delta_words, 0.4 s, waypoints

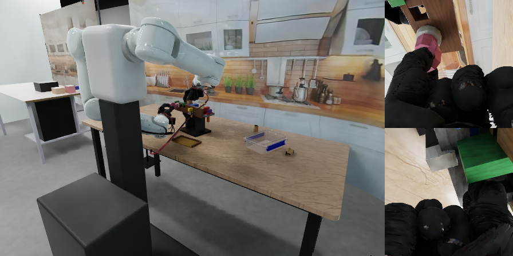R -46 321 1350, -54 82 -19, 3 -21 -98, 0, tips 6 -142 186, -3 -153 183, 6 -121 124, 17 -127 123, 27 -118 106. L -125 314 1282, 63 -41 65, -63 22 75, 6, tips 6 126 192, -6 148 196, 3 115 136, 20 117 137, 34 114 113. Camera 485, 0 34 94, 100 0 0

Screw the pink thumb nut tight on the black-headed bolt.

R right 0 tipaway 0t499500500i500499500m500500500r500500500 L left 1 down 4 away 2 ccw 1 tipleft 1 close 6t500500500m500500500l500500500
